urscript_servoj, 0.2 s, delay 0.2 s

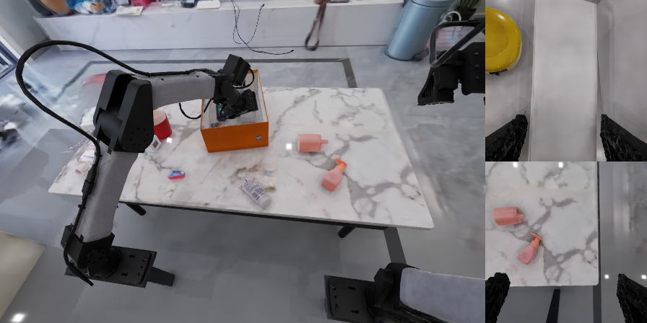R joints -14 78 99 -84 -5 -12, 279 -360 307, 46 -2 -89, -2 -100 1, 94. L joints -28 142 115 -29 -3 -39, 547 35 32, 53 -21 -82, 12 -94 32, 65. Camera -41 -76 552, 56 15 -81, 14 -99 -8
servoj([-0.2454, 1.3620, 1.7235, -1.4620, -0.0926, -0.2064]) # right
rq_move(0) # right
servoj([-0.4857, 2.4727, 2.0101, -0.4979, -0.0583, -0.6832]) # left
rq_move(78) # left

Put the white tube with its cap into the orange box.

servoj([-0.4840, 2.3832, 2.0772, -0.6551, -0.0557, -0.6824]) # left
rq_move(75) # left
